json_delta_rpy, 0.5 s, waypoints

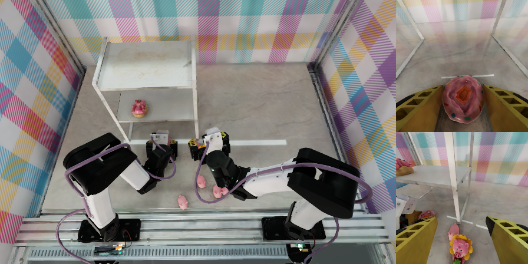R 286 -21 129, 92 29 -24, 30 -95 1, 82. L 326 145 19, 89 -3 -45, -4 -100 -3, 63. Camera -107 1 854, 50 1 -87, -1 -100 -1

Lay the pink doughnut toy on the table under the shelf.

{"right": {"position": {"x": 0.1, "y": -0.2, "z": 0.1}}, "left": {"position": {"x": 52.4, "y": 8.2, "z": -5.3}, "rotation": {"roll": -1.3, "pitch": -3.0, "yaw": 6.7}, "grip": 0.56}}
